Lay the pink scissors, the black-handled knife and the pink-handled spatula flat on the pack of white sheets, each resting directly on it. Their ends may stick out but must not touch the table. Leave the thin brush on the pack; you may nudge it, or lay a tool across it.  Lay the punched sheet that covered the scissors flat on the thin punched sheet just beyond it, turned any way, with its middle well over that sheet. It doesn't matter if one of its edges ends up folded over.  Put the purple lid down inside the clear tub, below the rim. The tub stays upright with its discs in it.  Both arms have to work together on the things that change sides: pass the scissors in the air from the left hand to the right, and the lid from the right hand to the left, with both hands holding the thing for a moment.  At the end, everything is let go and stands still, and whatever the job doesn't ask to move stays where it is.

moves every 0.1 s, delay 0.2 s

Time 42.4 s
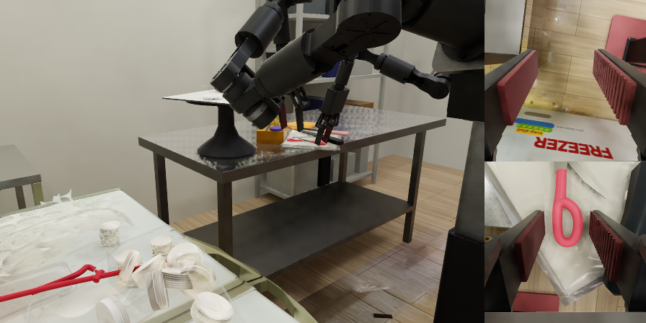C517 R574596619480596521572500569041e664536577 L534562524517597518575499434049e493522451

R500486499
R496472502501499501500
R492461505502499502500
R472468515506496508512
R454481524510493512512
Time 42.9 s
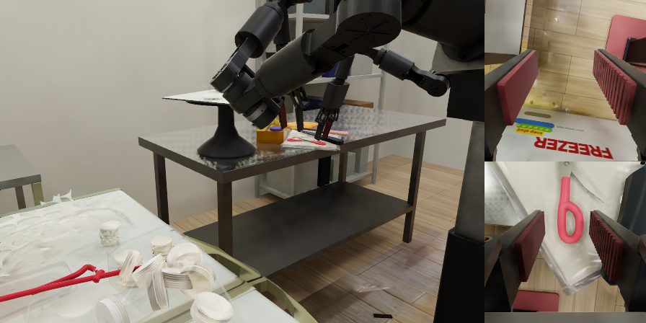C517 R573589619479595522572500570041e662534578 L534562524517597518575499434049e493522451

R446490528511492513519
R443493529512491514513
R448494526511492514517
R456496522509494512511
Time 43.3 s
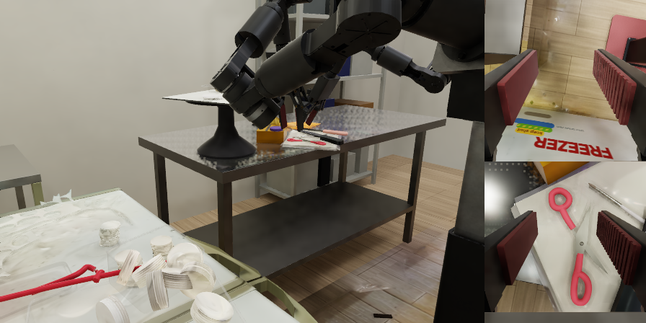C517 R554580630460586532564501577057e660532578 L534562524517597518575499434049e493522451

R471499515506496507510
R482499508504497504506
R492500503
R498500501
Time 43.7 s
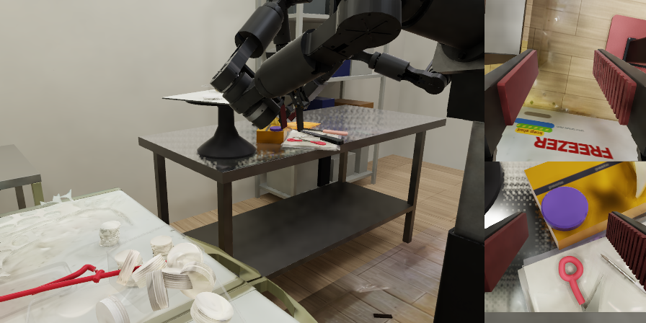C517 R538578638446575538557500582070e660533577 L534562524517597518575499434049e493522451

hold
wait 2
R496504502
R493507505
R489511508
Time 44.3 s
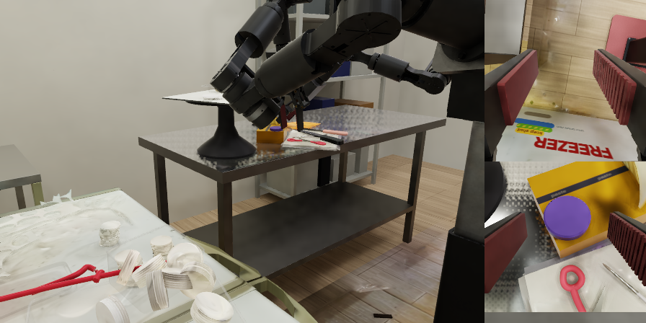C517 R536578639444574538556500583071e659532577 L534562524517597518575499434049e493522451

R485515510
R488514507
R493513505
R494509504
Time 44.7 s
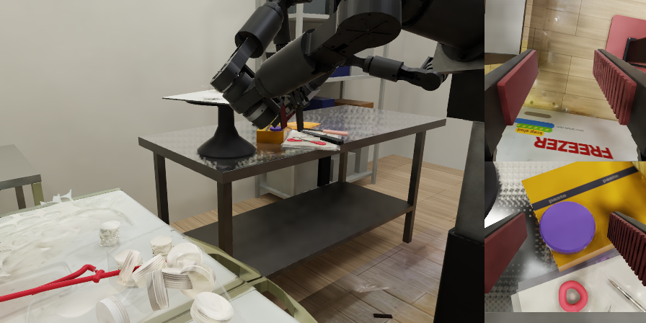C517 R532584642444574538556500583071e655529576 L534562524517597518575499434049e493522451

R495508503
R497505501500501500460
R500502500500501500460
R500501500500500500460
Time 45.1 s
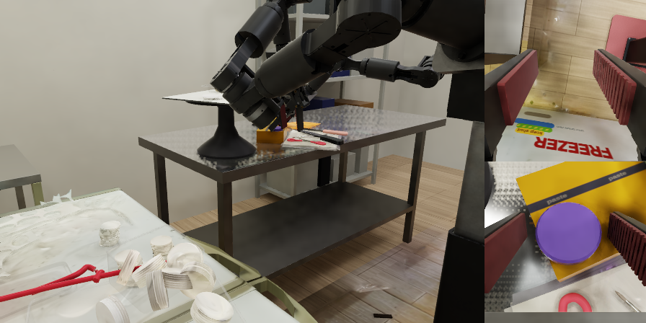C517 R529587644444574538556499583067e653527575 L534562524517597518575499434049e493522451

R500501500499500500460
R501501500499500500460
R501500500500500500460
hold
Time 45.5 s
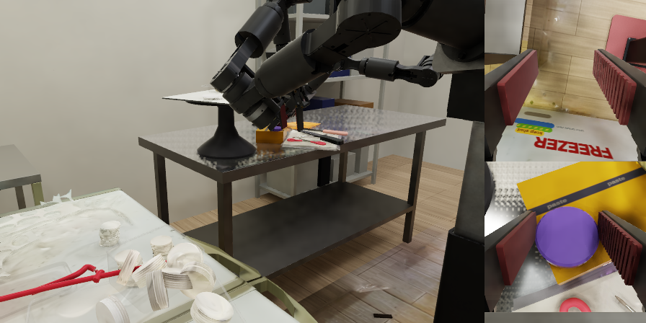C517 R528586644444573538556500583054e652527575 L534562524517597518575499434049e493522451

hold
R501494499
R503488498
R512477492
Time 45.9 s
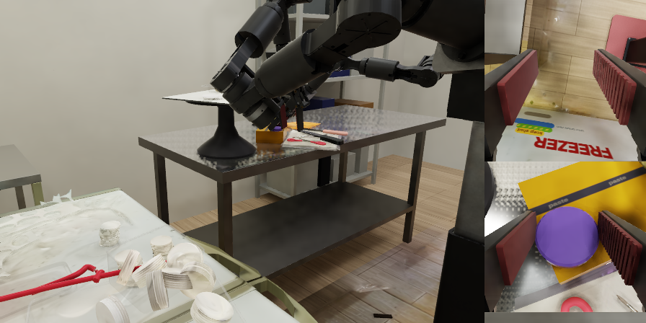C517 R528586643444574538556500583054e653527575 L534562524517597518575499434049e493522451

R521467486
R528470476495502501490
R535480468489504501490
R536488461482507502490
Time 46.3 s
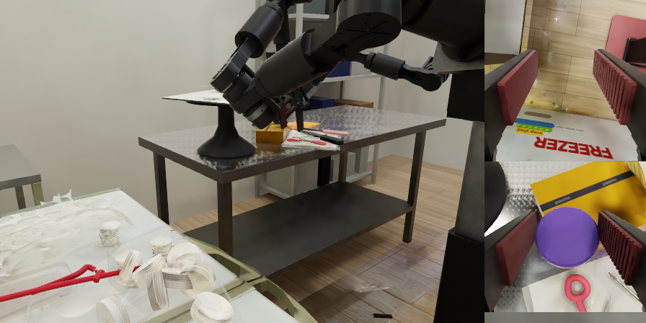C517 R535577638444575537557502582054e657531576 L534562524517597518575499434049e493522451

R535493457476510502490
R531495453472511502490
R527495451470512503490
R518496453471511503490 L501500501500498497500
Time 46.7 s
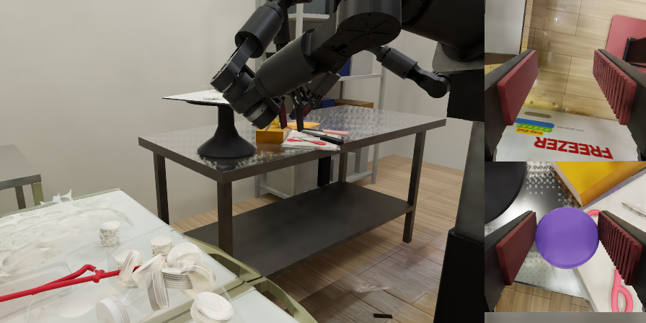C517 R550573621446582520567527570054e663537577 L534562524517597518575499434049e493522451

R511496458473510503490 L502500503501496494500
R505497459474510503490 L504501506501490488505
R501497459475510502490 L506501507502485482505
R497497458474510502490 L506500509502483478508
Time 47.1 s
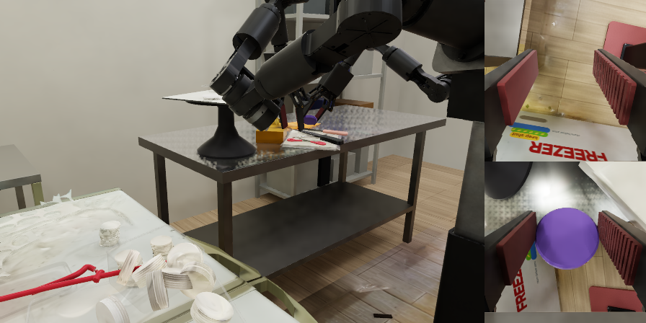C517 R557571602444583494575553540055e662541572 L535562525522595520578495437049e492524449

R493496458473510503490 L506501510502482475505
R492497457472511503490 L507500510503481475507
R492497456471511503490 L506501510502480475505
R492497455471511503490 L507501510502481474508
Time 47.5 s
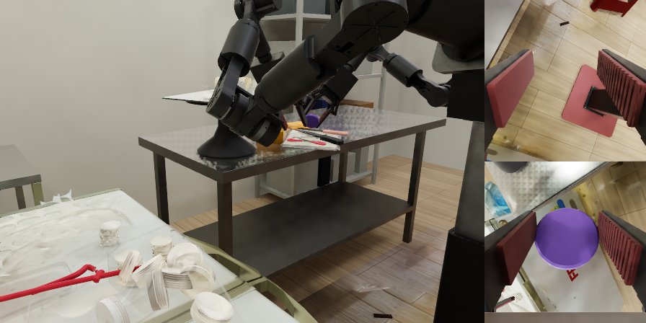C517 R556570584439574472576565503055e659544562 L537562529545583532586469458056e492535438

R492497456472511503490 L507502510503481474506
R492497456472511503490 L507502509503480475508
R491497456471512503490 L507502509502480475506
R492498460474511503490e515517462 L507502509502483477507
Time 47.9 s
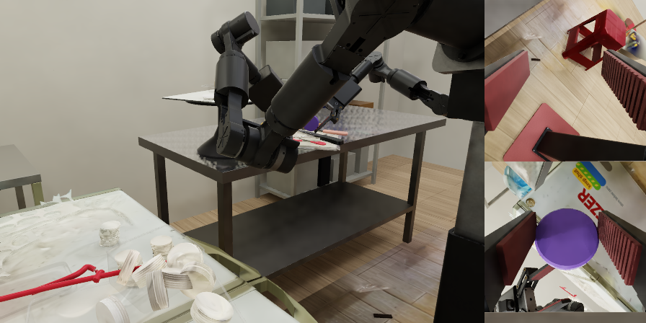C517 R552568566430555455571560463055e658550548 L540562535561561551577439481063e499549423

R493498465477509503490e520517468 L506502508502485479505
R497500475485505502490 L505502505501489485505
R498499485491504501490 L503501502500493491500
R499499493495502500490e510506496 L501501501500497496500
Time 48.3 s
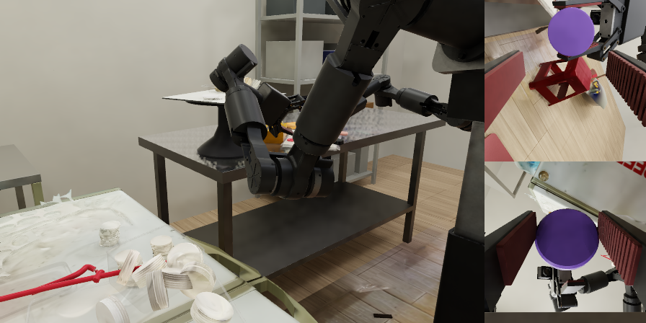C517 R549568551421535449561543434055e662556533 L543562538562539568557418495070e512560410

R500499498e510505504
hold
hold
hold
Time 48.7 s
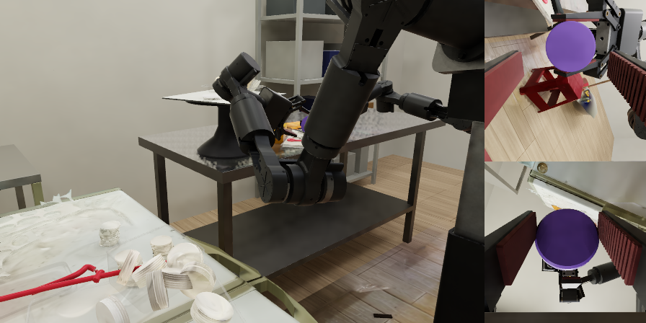C517 R549567547420531449560538430055e664557530 L544562539561535571553415497071e516562408

hold
L503500504
L506501507
L511503513
L515503518
L514503516e498498506
